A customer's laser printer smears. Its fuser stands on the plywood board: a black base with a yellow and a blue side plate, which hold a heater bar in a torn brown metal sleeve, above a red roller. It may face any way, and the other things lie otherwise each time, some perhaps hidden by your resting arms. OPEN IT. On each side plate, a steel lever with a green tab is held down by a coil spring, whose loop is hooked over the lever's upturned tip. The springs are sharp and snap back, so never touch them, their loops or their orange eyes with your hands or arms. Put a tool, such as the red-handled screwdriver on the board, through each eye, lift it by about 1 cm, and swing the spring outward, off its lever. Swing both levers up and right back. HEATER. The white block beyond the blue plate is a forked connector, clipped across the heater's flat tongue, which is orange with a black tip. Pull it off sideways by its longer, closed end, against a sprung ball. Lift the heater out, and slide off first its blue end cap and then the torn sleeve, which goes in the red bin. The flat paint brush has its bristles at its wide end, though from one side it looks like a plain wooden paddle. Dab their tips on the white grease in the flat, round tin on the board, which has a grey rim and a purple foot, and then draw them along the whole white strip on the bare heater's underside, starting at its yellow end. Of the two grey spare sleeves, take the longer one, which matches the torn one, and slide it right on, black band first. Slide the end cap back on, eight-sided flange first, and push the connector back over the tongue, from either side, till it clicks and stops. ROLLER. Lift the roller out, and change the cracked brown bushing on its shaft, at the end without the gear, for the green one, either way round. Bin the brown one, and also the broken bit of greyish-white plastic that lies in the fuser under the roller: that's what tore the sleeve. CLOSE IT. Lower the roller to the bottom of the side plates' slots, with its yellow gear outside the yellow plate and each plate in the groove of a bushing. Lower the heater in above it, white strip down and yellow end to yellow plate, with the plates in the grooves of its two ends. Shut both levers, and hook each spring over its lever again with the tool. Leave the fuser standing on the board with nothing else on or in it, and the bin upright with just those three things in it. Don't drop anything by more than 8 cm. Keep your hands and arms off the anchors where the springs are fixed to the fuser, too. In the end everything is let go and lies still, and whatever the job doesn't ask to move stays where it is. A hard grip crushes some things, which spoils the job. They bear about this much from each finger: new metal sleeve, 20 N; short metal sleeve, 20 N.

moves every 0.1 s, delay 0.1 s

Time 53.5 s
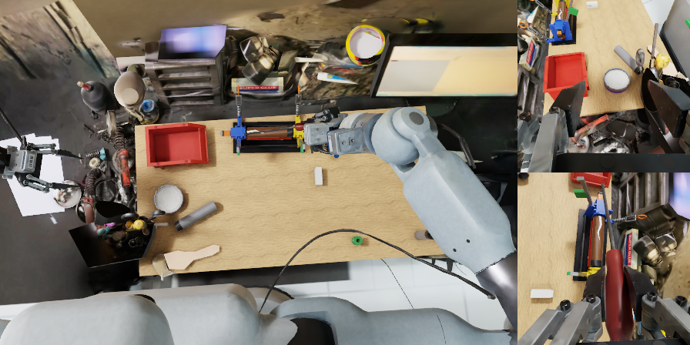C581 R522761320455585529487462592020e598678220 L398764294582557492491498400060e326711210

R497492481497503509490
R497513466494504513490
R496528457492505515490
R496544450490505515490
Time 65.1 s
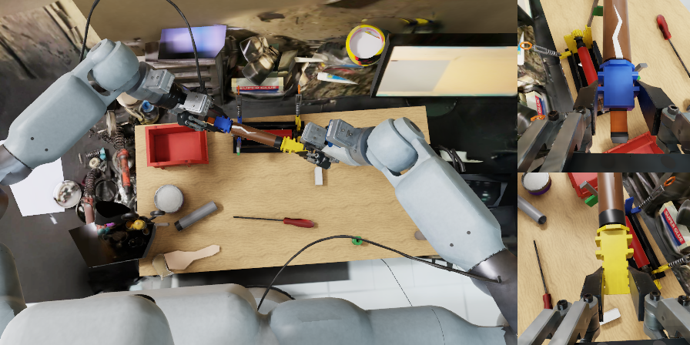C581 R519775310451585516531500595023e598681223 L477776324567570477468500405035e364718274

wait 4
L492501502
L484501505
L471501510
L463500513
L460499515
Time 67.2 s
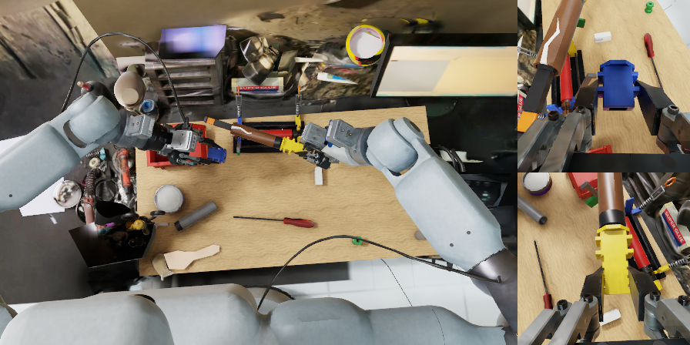C581 R519775310450585516531500595023e598681223 L476781302577563488484500401035e348723255

L521563472498498498490
L515563480498498498490
L511563484498498499490e519530484
L505552492e517524487
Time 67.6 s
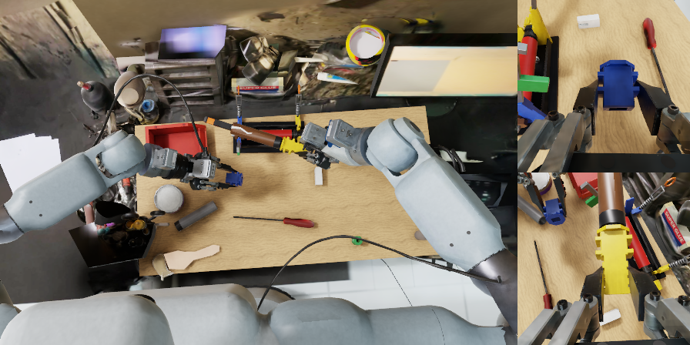C581 R519775310450585516531500595023e598681223 L484807293579561489486499401035e354734250

L503539496
L500529502
L500526499
L500519499
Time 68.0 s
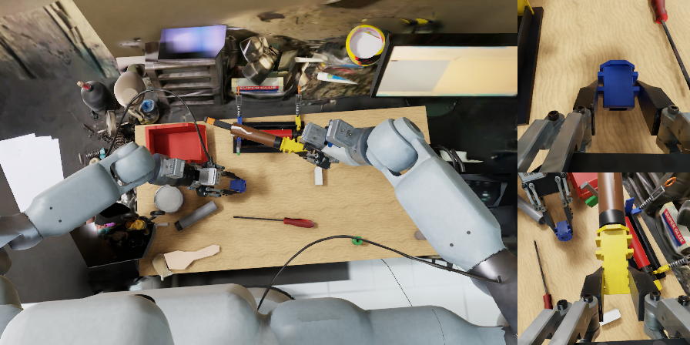C581 R519775310450585516531500595023e598681223 L484820292579560489487498401035e359740247

L500513500
L500506500500499500515
L500502500500499500515
L501501499500500500513
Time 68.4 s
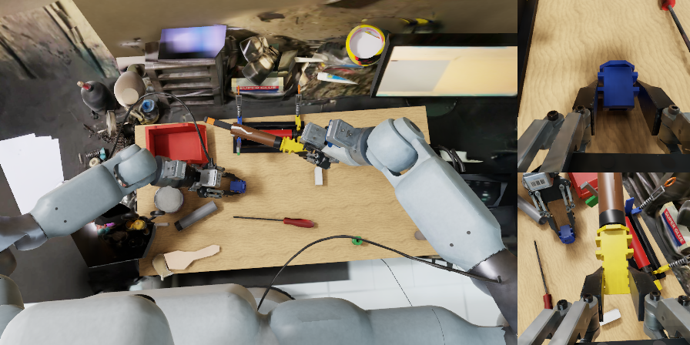C581 R519775310450585516531500595023e598681223 L484823292579560489488498401045e360741247

hold
hold
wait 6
L493495501
L486489502
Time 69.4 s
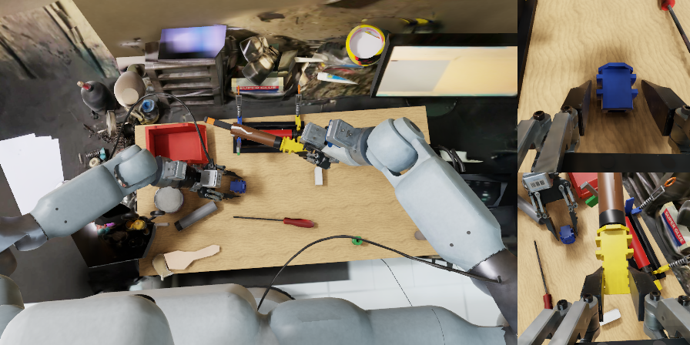C581 R519775310450585516531500595023e598681223 L484823292579560489488498401048e358740246

L474480504501500499500
L468472507
L469459512507502500500
L475446517512503500500
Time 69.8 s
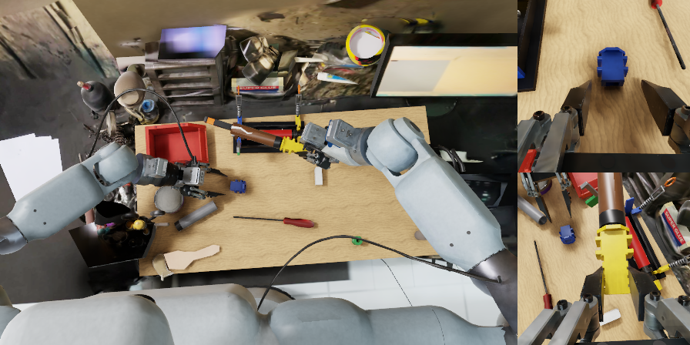C581 R519775310450585516531500595023e598681223 L473815294579561490488500401048e351735244

L488434521516504501500
L496431524518505502500
L506427526518506502500e492485505
L507430527518505503500e497489509
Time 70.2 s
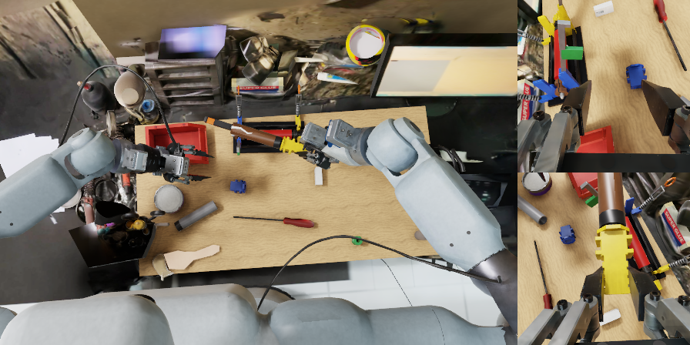C581 R519775310450585516531500595023e598681223 L467791303577564500482521404048e342724245

L514436526518505502500
L516444524518505503500
L521466520515504503500
L526484515511504503500
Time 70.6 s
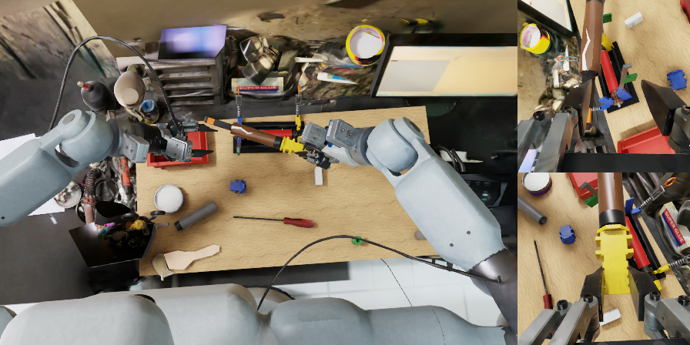C581 R519775310450585516531500595023e598681223 L474766315574566513474546415048e344721252

L521501507505502502500
L514507505
L506507503
L502503500
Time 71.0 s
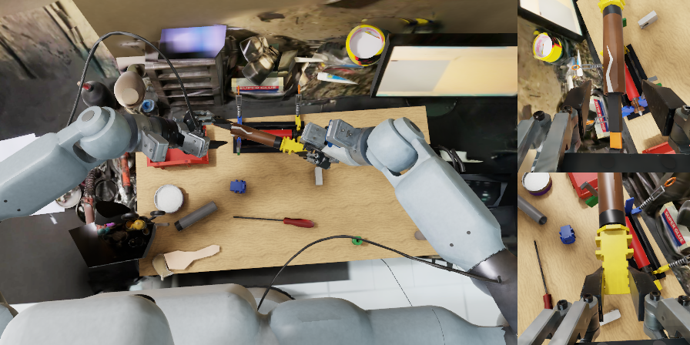C581 R519775310450585516531500595023e598681223 L481767317573567515472549418048e349722257

hold
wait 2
L506507502499500499500
L512514504499500498500
L518520504499501498500
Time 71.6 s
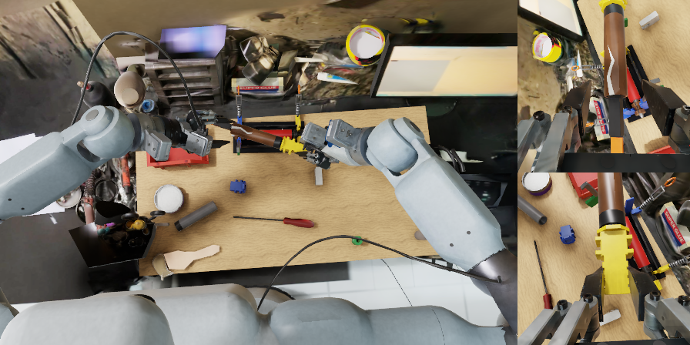C581 R519775310450585516531500595023e598681223 L483770318574566515472549417048e351724258

L521522504
L517516503
L510510501
L504505502500500499494
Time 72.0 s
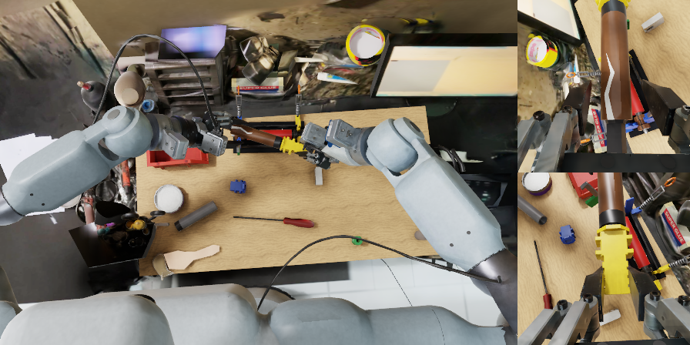C581 R519775310450585516531500595023e598681223 L490776320574566514472549417048e356727260

L502502500499500499494
L500500500499500500489
L500499500500500500489
L500499500500500500489
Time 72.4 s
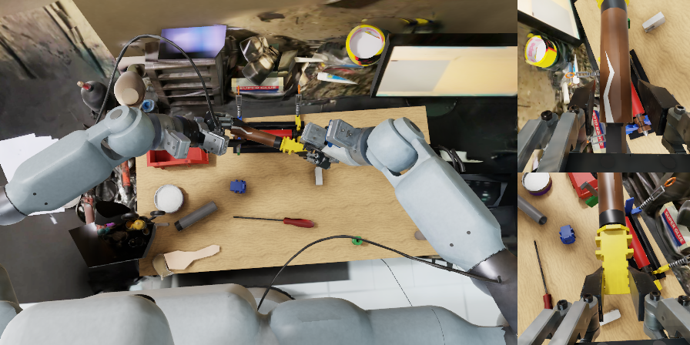C581 R519775310450585516531500595023e598681223 L490777320575565513473548417037e357728260

L500499500500500500489
L500499500500500500489
L500499500500500500489
L500499500500500500489
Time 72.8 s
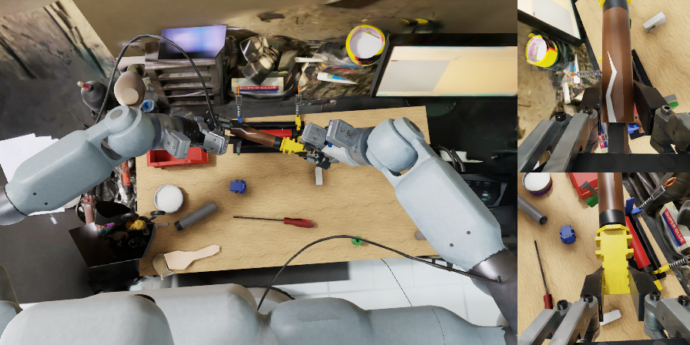C581 R519775310450585516531500595023e598681223 L490777320575565514473549417028e357728260

L500499500500500500494
L500499500500500500494
L500499499500500500494
L500500499500501500504
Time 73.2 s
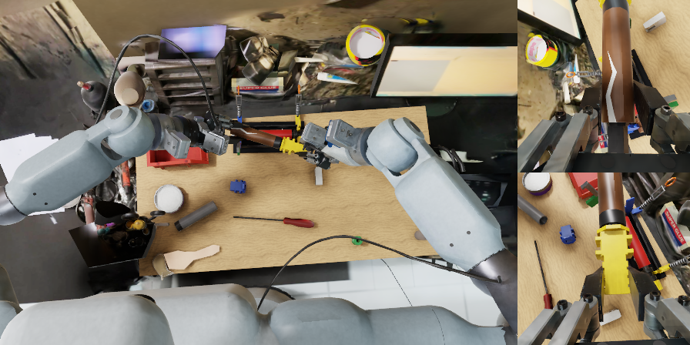C581 R519775310450585516531500595023e598681223 L490777320575565514473549417027e357728260

hold
hold
hold
hold
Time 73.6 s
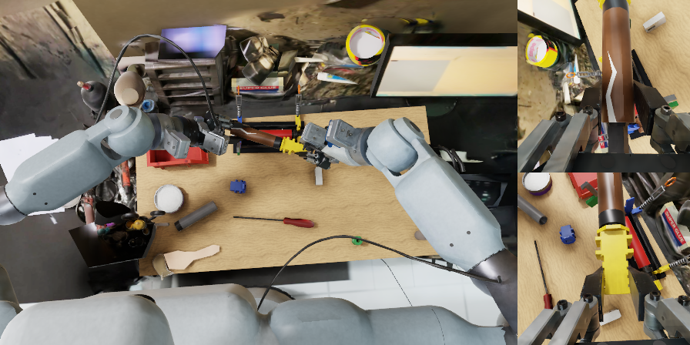C581 R519775310450585516531500595023e598681223 L490777320575565514473549417027e356727260

L492500502
L483500505
L468502511
L460502514
L456503516
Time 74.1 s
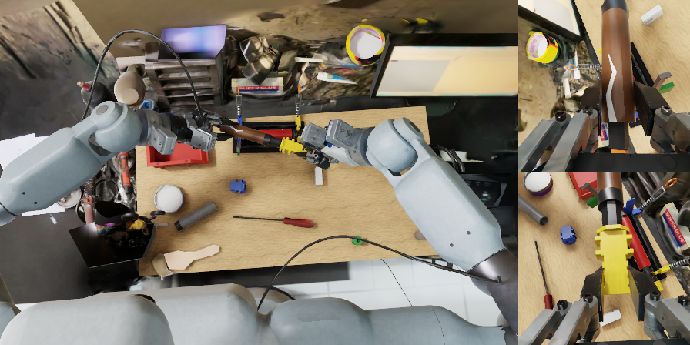C581 R518775310450585516531500595023e598681223 L481777322575565513472549417027e352725257

L457502515
L457502515
L456503516e487495486
L456503516e489496487
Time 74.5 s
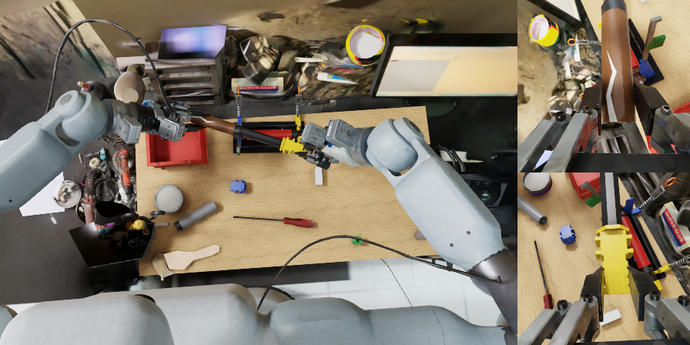C581 R519775310450585516531500595023e598681223 L462777328575565512471549418028e344721252

L456503516
L458502517
L459502517
L467504507
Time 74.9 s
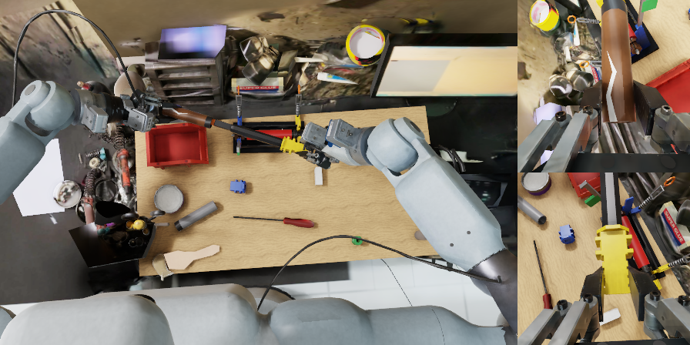C581 R519775310450585516531500595023e598681223 L447779333575565512471548417027e340719248

L474508499
L482515484497497501500
L484520475495495502500
L491521474486490507500
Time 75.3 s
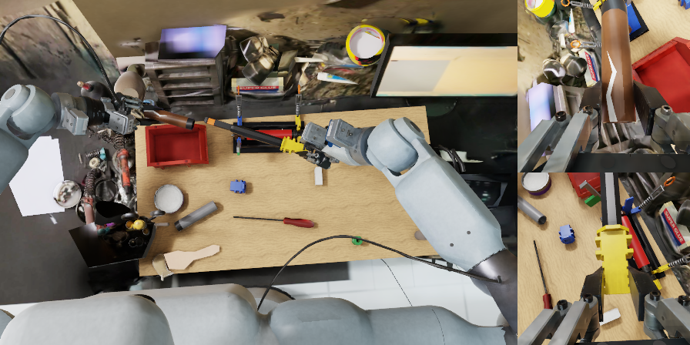C581 R519775310450585516531500595023e598681223 L436784329573567513474545415027e337717244

L496520477477484512500
L504516483477481513500e510509510
L505518486478479514500e515513515
L506523490483482511500
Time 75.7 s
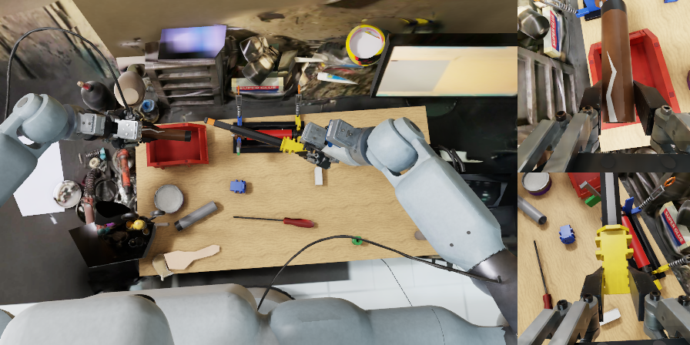C581 R519775310450585516531500595023e598681223 L434794321554584505496508400027e338718245

L504527496488487509500
L501535499494493505500
L500537501499498502500
L497538499
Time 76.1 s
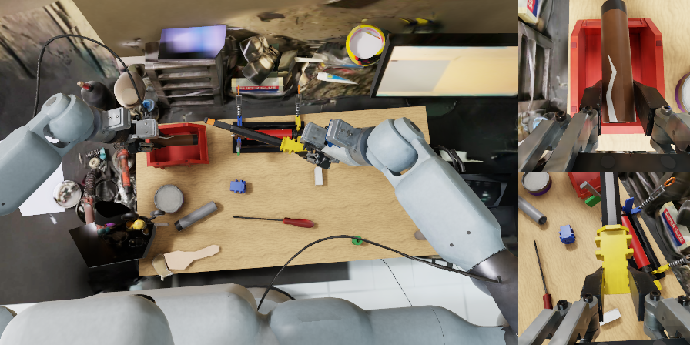C581 R519775310450585516531500595023e598681223 L436804320547588502507499400027e343723248

L499533499
L498523500
L498516500
L500507502500499500514
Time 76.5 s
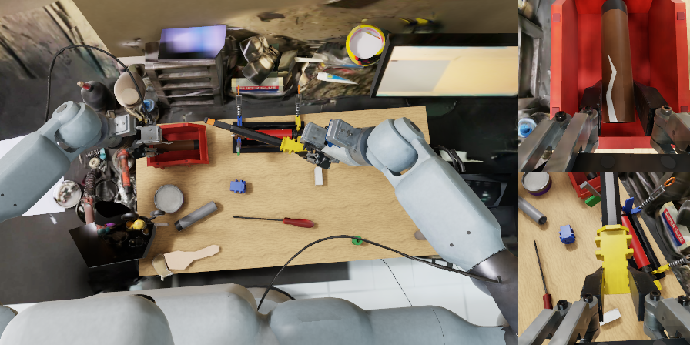C581 R519775310450585516531500595023e598681223 L435816320547588502507498400027e346727248

L500503501500499500510
L500501501500500500507
hold
hold
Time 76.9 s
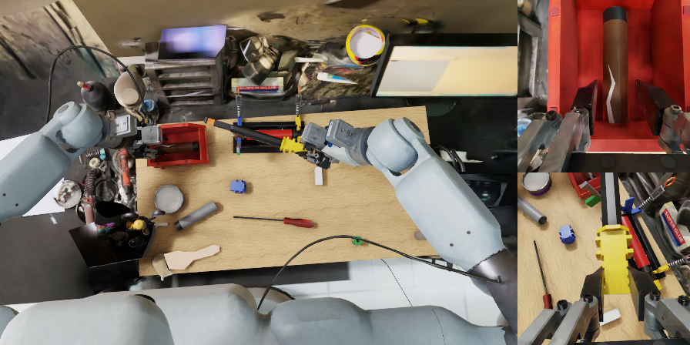C581 R519775310450585516531500595023e598681223 L435817320547588502508498400037e346727248

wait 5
L500492501
L500483501
L499472501
L499465502501499500500
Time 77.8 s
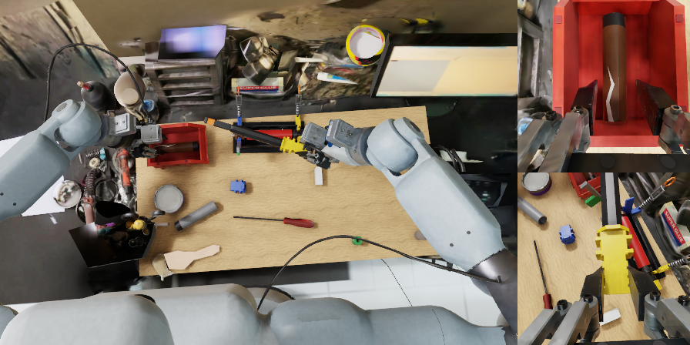C581 R519775310450585516531500595023e598681223 L435811319547588501507497400037e345725248

L504473496501498502505
L510485488500498505505
L513493484499499505508
L513495485500499505506
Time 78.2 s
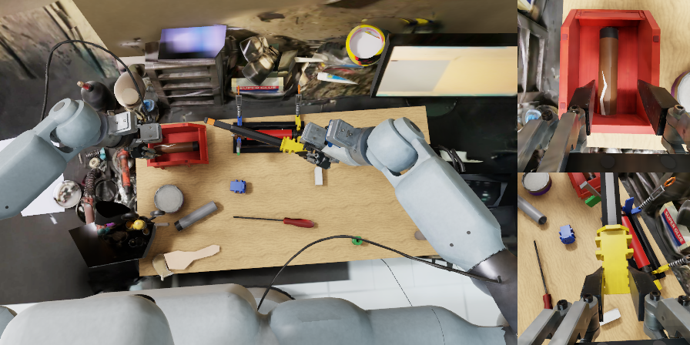C581 R519775310450585516531500595023e598681223 L437804316542591502511498401043e343719251

L511496485500499506508
L510496484499499506505
L500499482499498511506e509402562
L499500479499498512500e524415555
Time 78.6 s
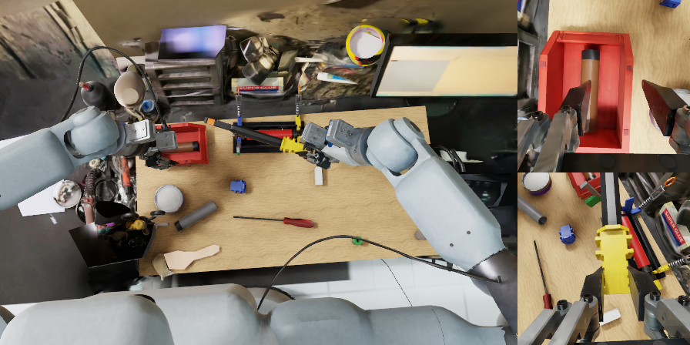C581 R519775310450585516531500595023e598681223 L444802310537593502515496401051e346701265

L506499472499499513508e537430549
L511500468499499512506
L517503459499499510511
L518505454498497510508e550477530
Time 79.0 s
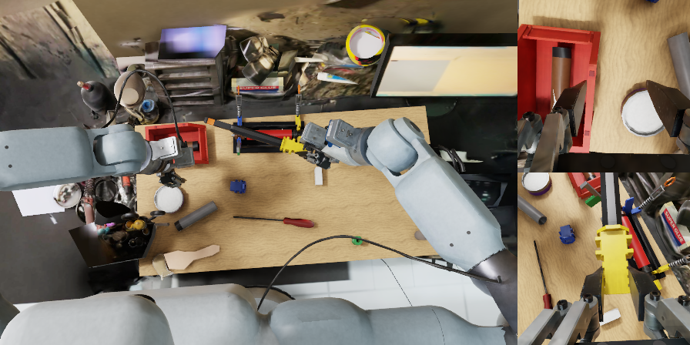C581 R519775310450585516531500595023e598681223 L450802298522598502521498402060e361679283

L521509448498498508508e546494524
L522511450499499505500
L519513443497499504500
L519511442497499503500e536519512
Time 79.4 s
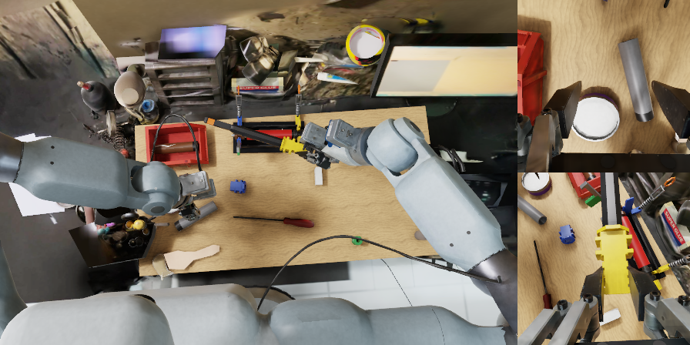C581 R519775310450585516531500595023e598681223 L458807277512599501525498403068e377679291

L510508443e531511509
L498507445
L488506450499501502500
L485505454498501503500
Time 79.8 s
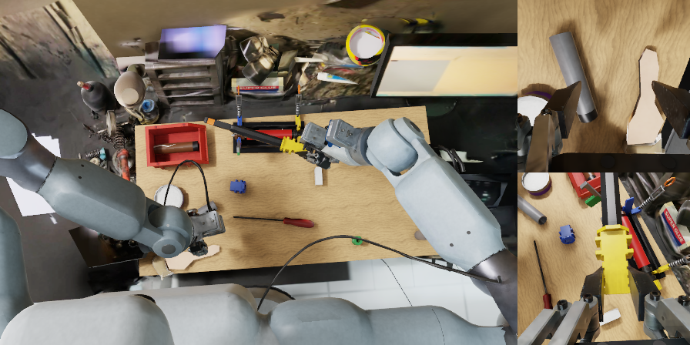C581 R519775310450585516531500595023e598681223 L459809257510599501526498403068e385685294

L478504467498501504500
L474504476499501504500
L473503484499500505500
L475503484499500505500
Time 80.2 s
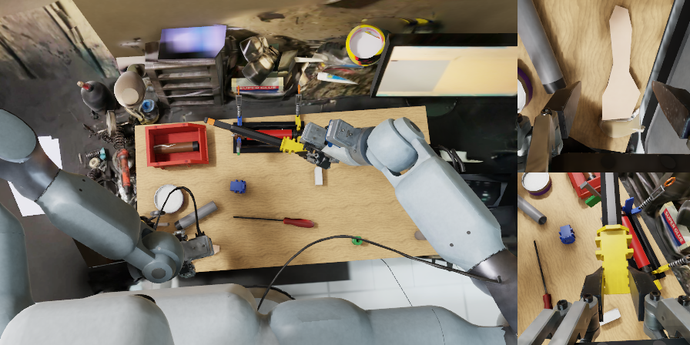C581 R519775310450585516531500595023e598681223 L451811248505600500525498403068e386689293

L483502490500500503500
L489501491
L495500496
L498500498
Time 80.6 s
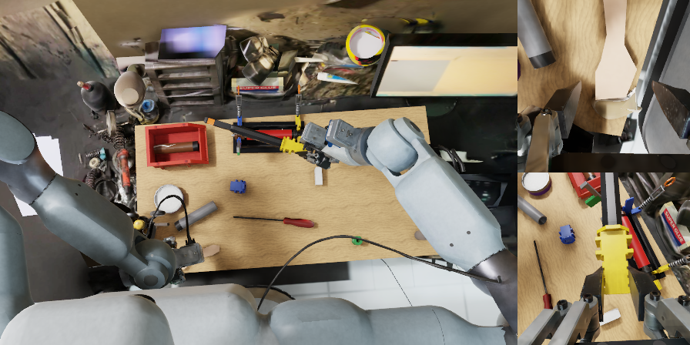C581 R519775310450585516531500595023e598681223 L444812245501600499525499403068e384690293

hold
hold
L499509499499500501500
L498518499498500501500
L498526499
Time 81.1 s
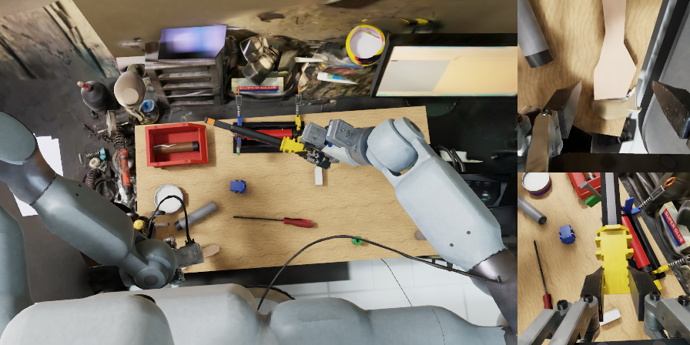C581 R519775310450585516531500595023e598681223 L444815244501600498525498403068e385692292

L498530499
L498523498
L499514499
L500506499499500501460
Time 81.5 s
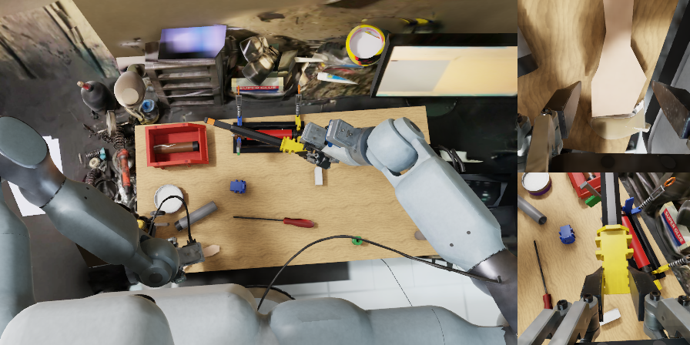C581 R519775310450585516531500595023e598681223 L443824244500600498525498403068e386697292

L500502499499500501460
L501500499500500500460
L501500499500500500460
L501500499500500500460
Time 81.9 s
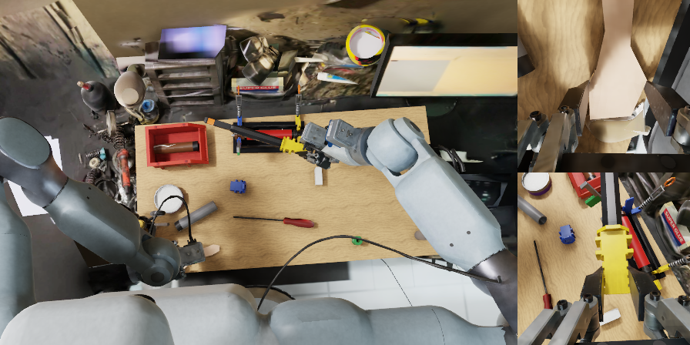C581 R519775310450585516531500595023e598681223 L443824244499600497526498403051e386698292

L501500499500500500460
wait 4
L505493501
L509486503
L513480507
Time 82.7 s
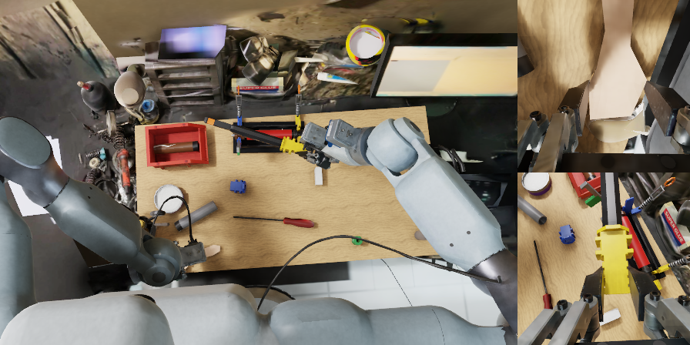C581 R519775310450585516531500595023e598681223 L445822244499600497526497404051e387696292

L514479507
L519483513
L523487518
L524491532500501499490
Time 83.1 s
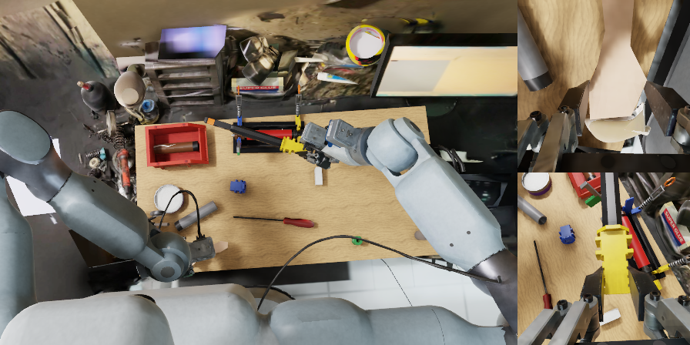C581 R519775310450585516531500595023e598681223 L452815248499600497526497403051e390691294

L522494542500502498490
L512497554501502497490
L503499556500503496490
L494497553500506492490e483464498
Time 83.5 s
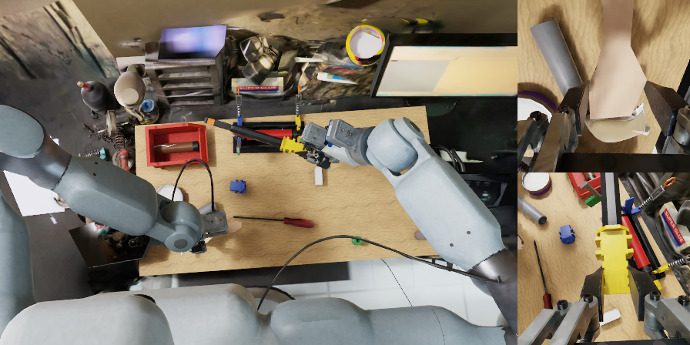C581 R519775310450585516531500595023e598681223 L458814263503600495521494402051e389685294

L492495546499509489490e483458497
L484494541498513487490
L484493539497514485490
L481493536496515484490
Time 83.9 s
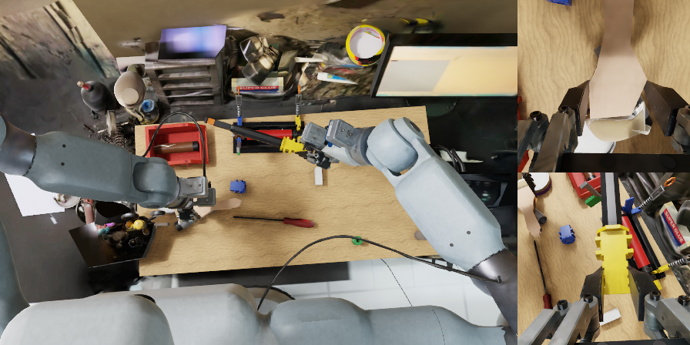C581 R519775310450585516531500595023e598681223 L456811281524596487499487401051e378672292

L482493535496517482490
L477493523496518480490
L476493512496519479490
L476496498495518481490
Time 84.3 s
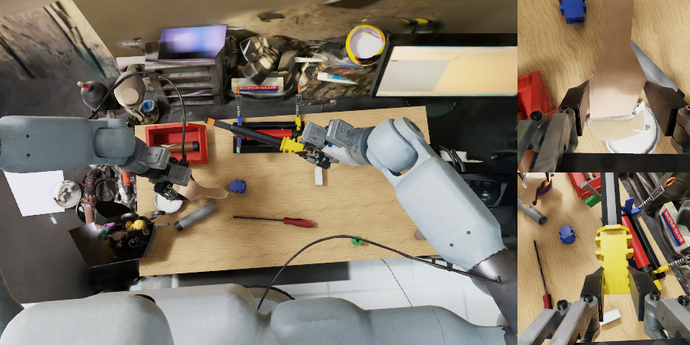C581 R519775310450585516531500595023e598681223 L450807288547583469465486407051e368671287

L478497493496517482490e478526489
L482500492497512487490e483524491
L489503497498506491490
L493507496499504495490
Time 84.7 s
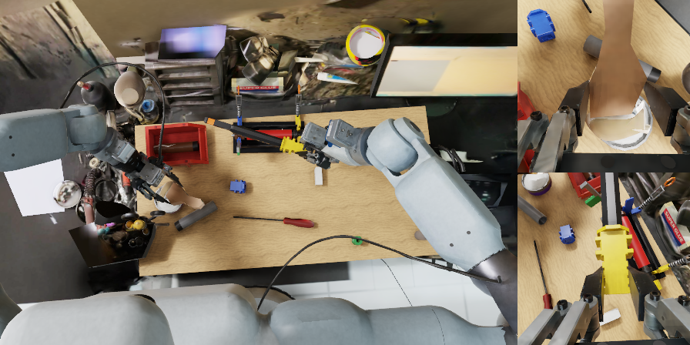C581 R519775310450585516531500595023e598681223 L444806285555571456446490416051e361678284

L492513496500502498490
L494511495
L495510496e493512495
L496505499e494508495
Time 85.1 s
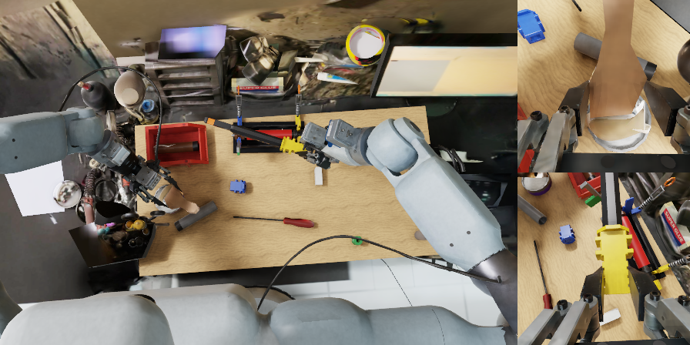C581 R519775310450585516531500595023e598681223 L441811283556569454443492418051e361683283

L499501500
hold
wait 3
L500502501500499501490
L500503501501499502490
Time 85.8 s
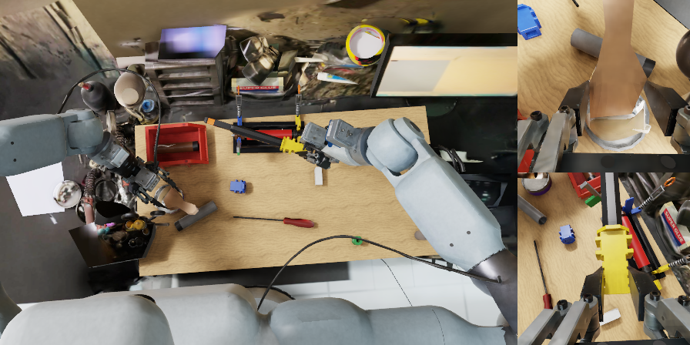C581 R519775310450585516531500595023e598681223 L441811283556569454444491418051e360684283

L500505500
L500506498502500501490
L500506498
L500505497
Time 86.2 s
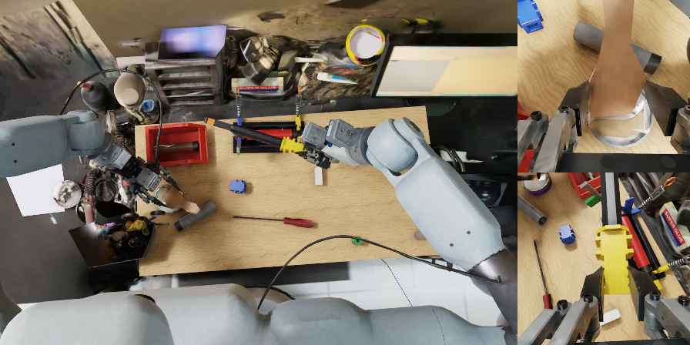C581 R519775310450585516531500595023e598681223 L441813283555571457445492417051e360685283

L499507499
L499506499e498508498
L499505499e497508497
L500505499
